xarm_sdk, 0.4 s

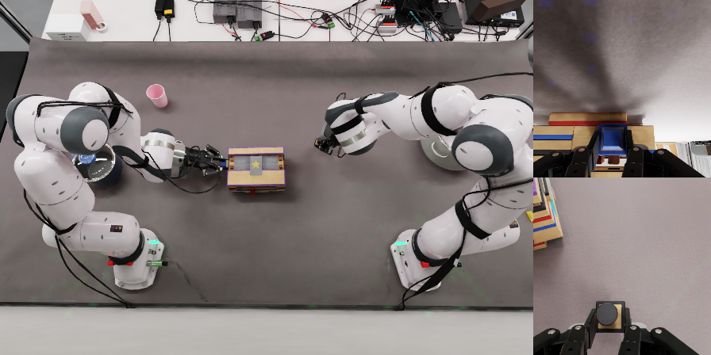R 419 -178 57, 19 47 -86, 95 -32 3, 31. L 331 210 37, 1 -87 -49, 100 2 -1, 31. Camera -154 26 1214, 34 1 -94, 1 -100 -1
right.set_servo_cartesian([418.5, -178.4, 57.2, 178.0, -30.1, 72.2])
right.set_gripper_position(300)
left.set_servo_cartesian([330.9, 210.3, 37.4, -178.5, 60.5, 92.4])
left.set_gripper_position(297)

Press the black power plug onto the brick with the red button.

right.set_servo_cartesian([410.1, -180.4, 59.5, 180.1, -30.0, 71.5])
right.set_gripper_position(2)
left.set_servo_cartesian([330.7, 210.4, 37.6, -178.5, 60.5, 92.3])
left.set_gripper_position(5)
